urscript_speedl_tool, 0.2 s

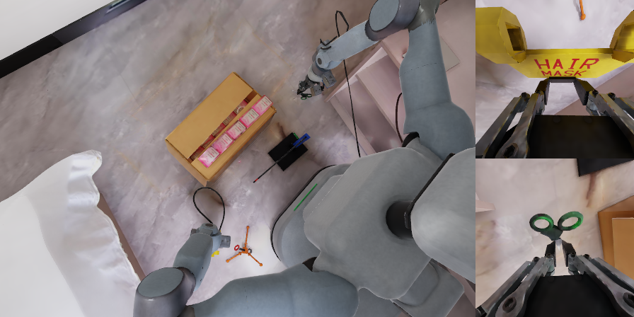R 318 1166 496, -17 98 -9, -87 -20 -46, 14. L -158 1108 -234, -19 95 -23, -7 -25 -97, 44. Camera 1285, 0 99 13, 100 0 0

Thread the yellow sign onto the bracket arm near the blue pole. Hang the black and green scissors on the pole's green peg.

speedl(in_tool([0.070, 0.087, -0.012, -0.19, 0.25, -0.25]), a=5) # right
rq_move(255) # right
speedl(in_tool([0.054, -0.122, -0.057, 0.11, 0.18, 0.40]), a=5) # left
rq_move(255) # left
